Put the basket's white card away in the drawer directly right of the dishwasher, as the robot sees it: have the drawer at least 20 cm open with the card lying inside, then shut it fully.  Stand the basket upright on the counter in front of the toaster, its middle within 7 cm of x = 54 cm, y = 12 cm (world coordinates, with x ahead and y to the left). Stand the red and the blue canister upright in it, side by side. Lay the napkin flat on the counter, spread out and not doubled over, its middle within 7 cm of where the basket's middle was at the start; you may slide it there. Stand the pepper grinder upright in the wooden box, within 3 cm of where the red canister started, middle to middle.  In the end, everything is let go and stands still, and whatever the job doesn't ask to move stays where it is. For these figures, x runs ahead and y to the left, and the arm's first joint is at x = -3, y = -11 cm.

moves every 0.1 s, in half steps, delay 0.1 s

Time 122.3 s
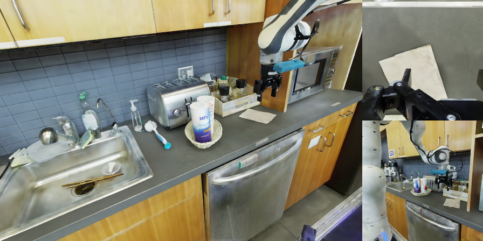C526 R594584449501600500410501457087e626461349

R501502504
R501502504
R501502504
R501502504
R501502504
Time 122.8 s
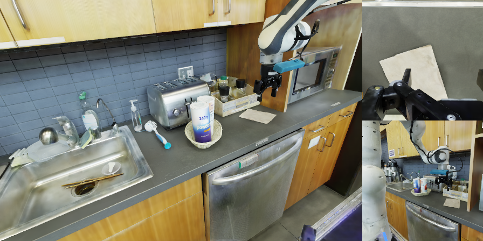C526 R594584449501600500410501457087e626461349

hold
hold
hold
hold
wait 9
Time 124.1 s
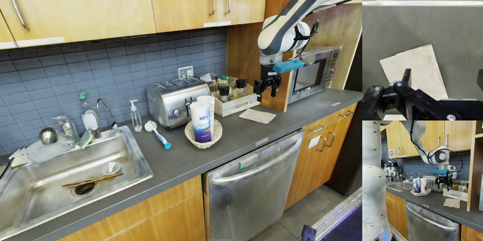C526 R594584449501600500410501457087e626461350

hold
hold
hold
hold
hold
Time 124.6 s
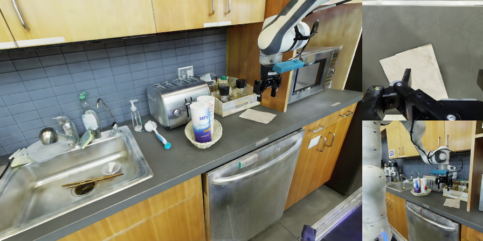C526 R594584449501600500410501457087e626461350

done
